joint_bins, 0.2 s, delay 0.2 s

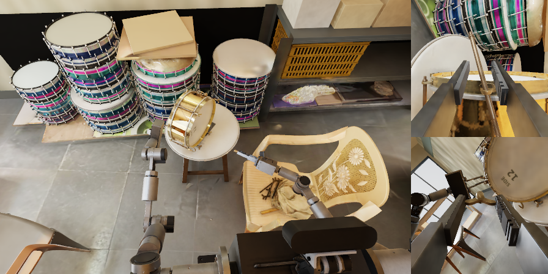R joints 123 -89 -112 -60 101 39 -42, 533 15 369, 54 84 -1, 57 -37 -74, 31. L joints -122 -87 95 -74 -10 45 -73, 752 405 331, 87 -13 -48, 44 -27 86, 25. Camera -46 230 1328, 58 -4 -81, -7 -100 1

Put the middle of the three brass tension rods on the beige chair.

128 128 128 128 128 128 128 0 128 132 128 130 116 122 134 71
